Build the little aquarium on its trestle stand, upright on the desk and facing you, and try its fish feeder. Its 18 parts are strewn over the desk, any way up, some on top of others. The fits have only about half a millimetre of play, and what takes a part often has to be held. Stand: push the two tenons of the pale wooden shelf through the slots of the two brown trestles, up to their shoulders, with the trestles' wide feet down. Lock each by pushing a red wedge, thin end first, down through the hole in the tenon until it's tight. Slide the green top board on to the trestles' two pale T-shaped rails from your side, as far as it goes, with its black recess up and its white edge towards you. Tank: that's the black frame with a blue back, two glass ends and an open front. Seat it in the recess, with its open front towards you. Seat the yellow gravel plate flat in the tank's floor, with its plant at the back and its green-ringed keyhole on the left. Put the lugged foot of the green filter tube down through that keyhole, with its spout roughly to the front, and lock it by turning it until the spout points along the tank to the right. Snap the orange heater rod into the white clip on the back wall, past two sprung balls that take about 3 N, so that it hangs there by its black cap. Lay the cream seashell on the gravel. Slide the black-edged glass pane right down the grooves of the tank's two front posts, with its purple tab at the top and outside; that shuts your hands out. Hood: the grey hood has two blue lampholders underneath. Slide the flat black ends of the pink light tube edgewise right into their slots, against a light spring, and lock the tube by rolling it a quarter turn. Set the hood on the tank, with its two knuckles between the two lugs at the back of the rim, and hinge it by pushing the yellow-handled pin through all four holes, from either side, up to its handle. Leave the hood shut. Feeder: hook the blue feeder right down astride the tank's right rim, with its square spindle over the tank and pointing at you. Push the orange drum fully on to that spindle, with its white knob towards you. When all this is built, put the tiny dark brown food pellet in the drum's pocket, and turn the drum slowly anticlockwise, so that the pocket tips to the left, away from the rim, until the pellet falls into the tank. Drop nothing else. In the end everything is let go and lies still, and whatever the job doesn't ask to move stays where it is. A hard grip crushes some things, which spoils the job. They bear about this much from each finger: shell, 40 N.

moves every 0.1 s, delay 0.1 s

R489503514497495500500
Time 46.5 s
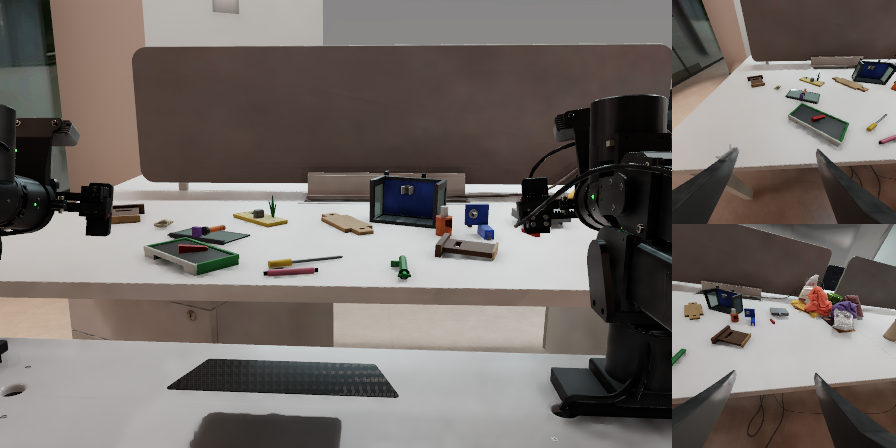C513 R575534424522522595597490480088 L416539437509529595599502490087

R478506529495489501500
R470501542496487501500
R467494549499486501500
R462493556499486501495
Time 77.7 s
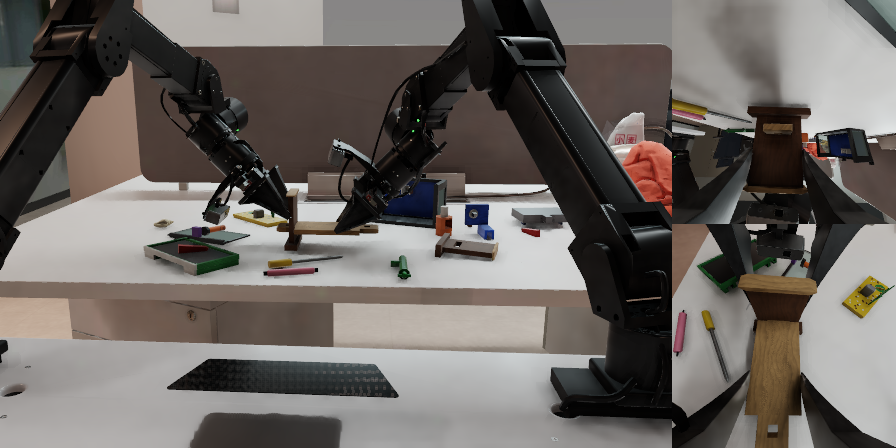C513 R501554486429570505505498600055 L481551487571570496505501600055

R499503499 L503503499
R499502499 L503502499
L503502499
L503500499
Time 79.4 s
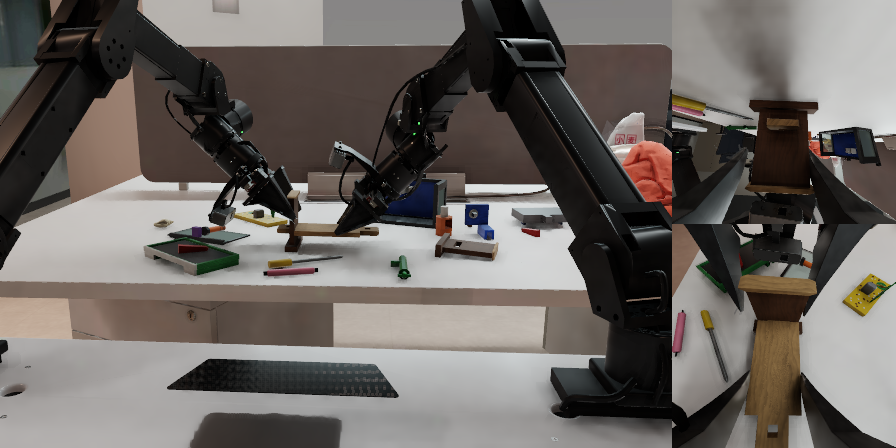C513 R501555486428569504506500600055 L483551486572569493507503600066

L496502502
L491495502501498501500
L486488503500496500500
L479480503504498499500
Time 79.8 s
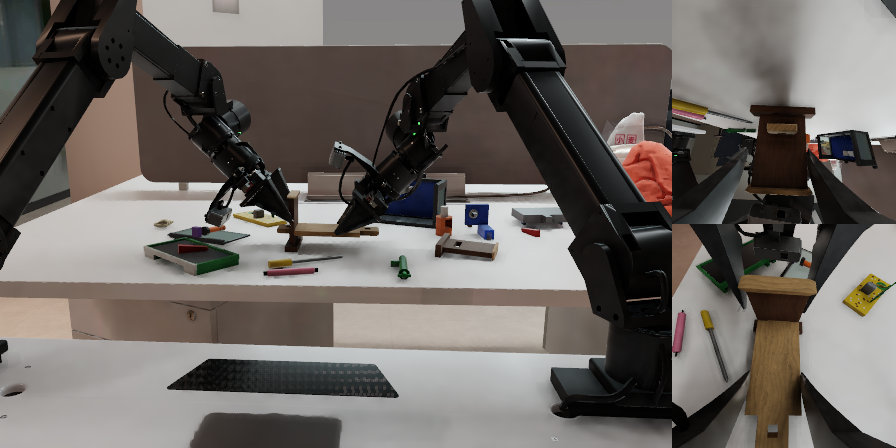C513 R501555486428569504506500600055 L480551486571570495504503600066

L476475503508502499500
L475478501521516498500
L475482500533528497500
L479486499542536496496
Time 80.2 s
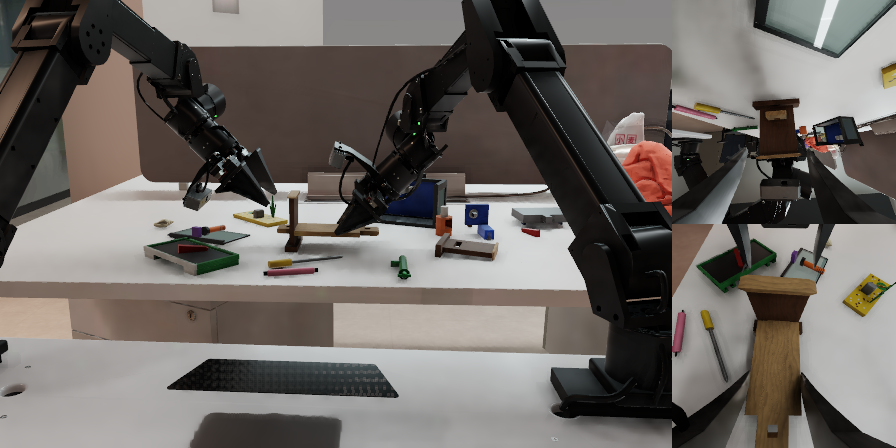C513 R501555486428569504506500600055 L470544488572569500518481596066

L483490499546538496500
L488493500548539497489
L490494501549539497490
L492495501550539497486
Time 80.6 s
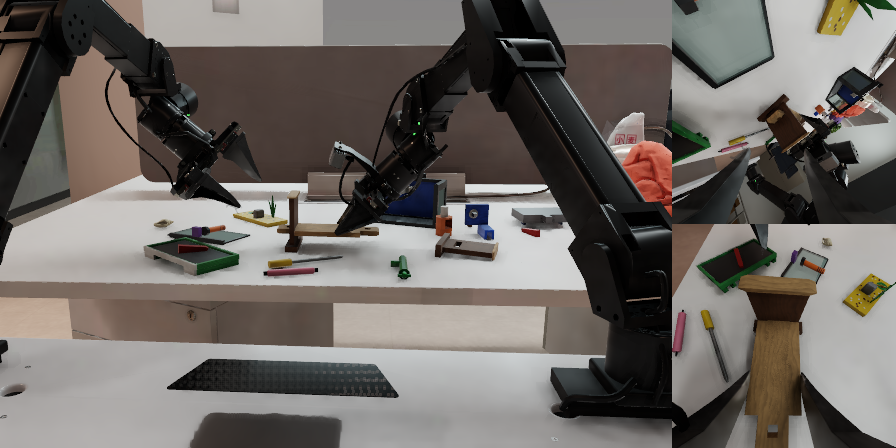C513 R501555486428569504506500600055 L464543489575566503553436556055

L492496501550539497490
L492497502551538498493
L494498501552537498500
L497500501552536498500
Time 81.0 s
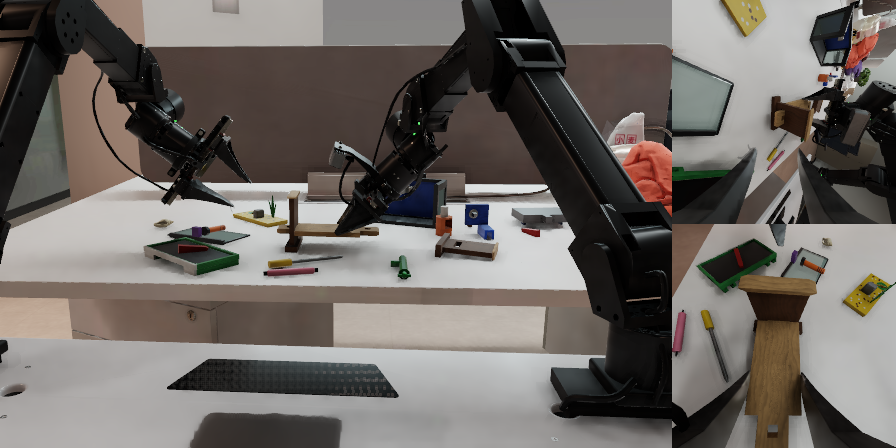C513 R501555486428569504506500600055 L460544489579562504561423484045

L499499502552536497500
L502501502552536497500
L505504500552536497500
L512511499547533497500
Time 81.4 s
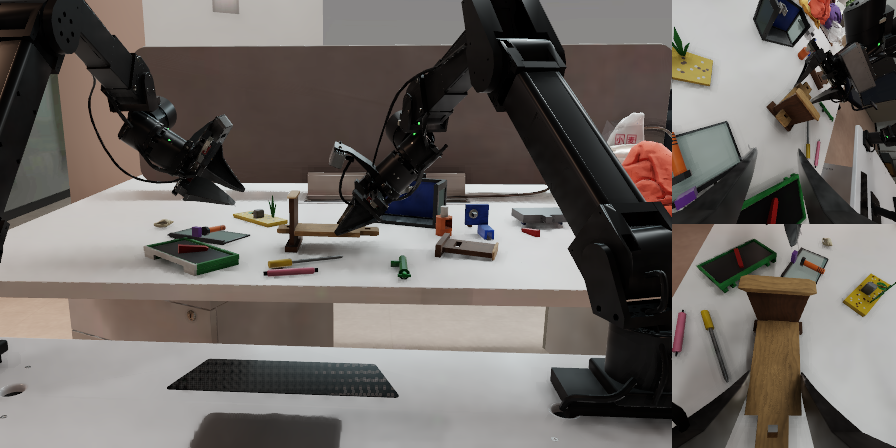C513 R501555486428569504506500600055 L461545490583556506538452421045

L517513499543531497500
L524515499535527497500
L531516497528524496500
L528512498517517496500
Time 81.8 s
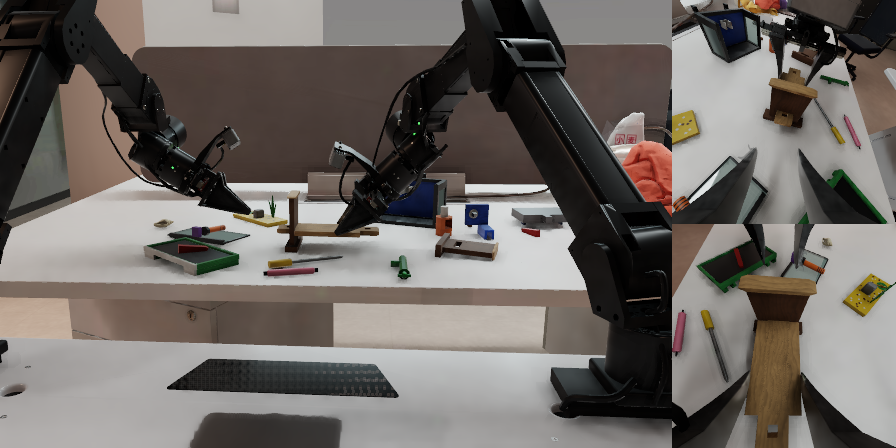C513 R501555486428569504506500600055 L468551489585553501506491401045

L522507499510511496500
L515503500505506497500
L512502500503504497500
L508500501502502498500
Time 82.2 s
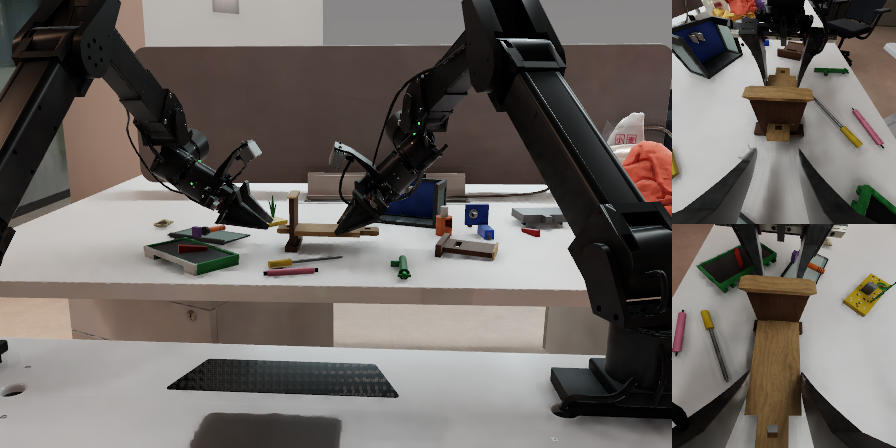C513 R501555486428569504506500600055 L473555489585552497497499400045

L508499500501502498500
L505497500
L503498499
L502498499
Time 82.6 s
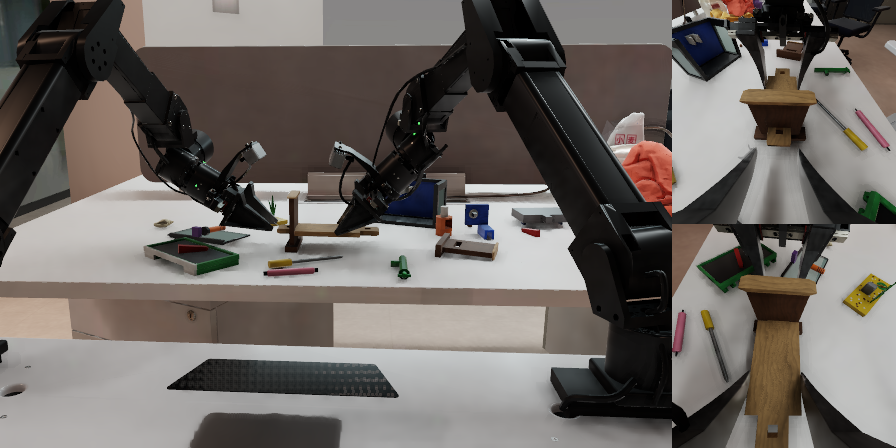C513 R501555486428569504506500600055 L475555489585552496496500400045

L503498499
L502498499
L502498499
L502498499
L502499499
hold
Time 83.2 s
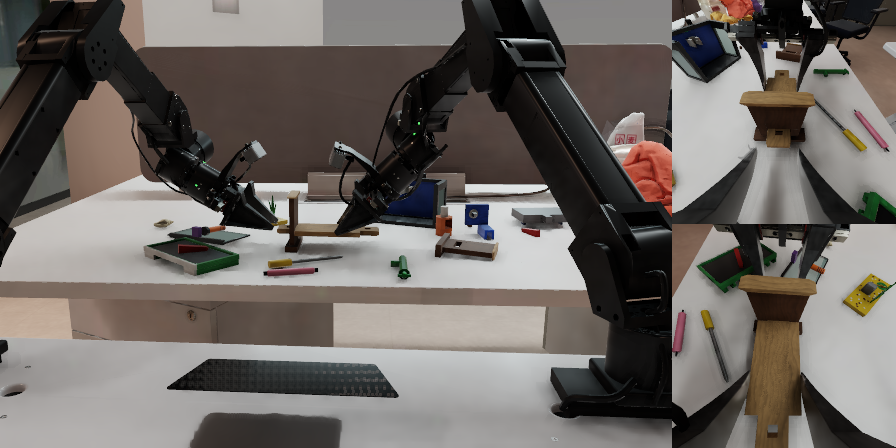C513 R501555486428569504506500600055 L475555489586551496495500400045

hold
hold
hold
L503501500
L506502500
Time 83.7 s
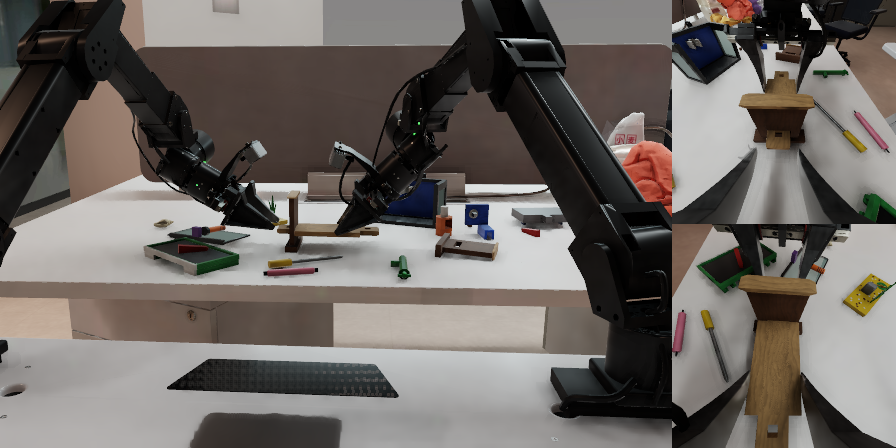C513 R501555486428569504506500600055 L475554489586551496495501400045

L508504499
L507505499
L506505500
L506505501
